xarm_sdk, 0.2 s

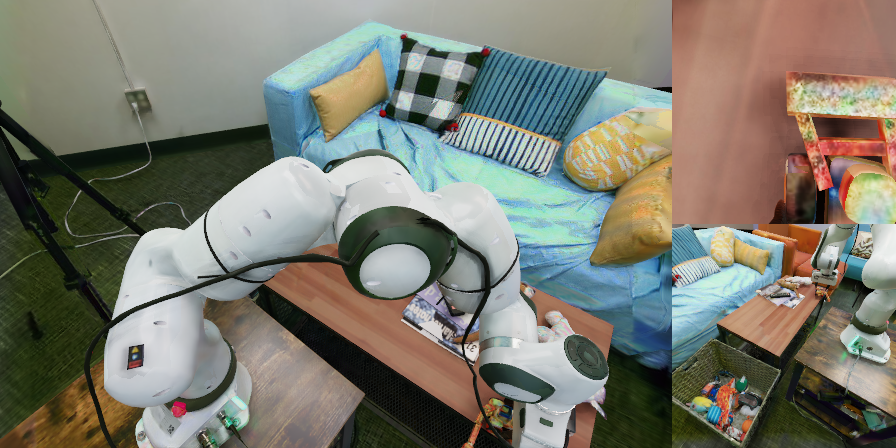R 358 -504 26, 1 1 -100, -96 -29 -1, 66. Camera -45 -342 903, 53 42 -74, 62 -78 0
arm.set_servo_cartesian([357.5, -504.2, 25.7, -179.4, 0.1, -72.9])
arm.set_gripper_position(654)

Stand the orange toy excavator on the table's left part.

arm.set_servo_cartesian([350.3, -483.9, 90.2, -179.7, 0.3, -72.8])
arm.set_gripper_position(256)
